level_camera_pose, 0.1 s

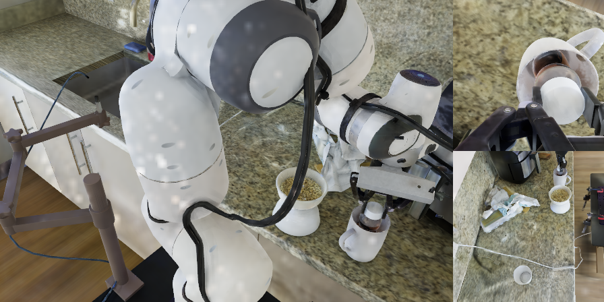R 340 667 604, 0 100 0, -93 0 36, 41. Camera 816, 0 63 78, 100 0 0
R585667401500600500407500536041

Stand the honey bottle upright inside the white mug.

R585667401499600499407500536065
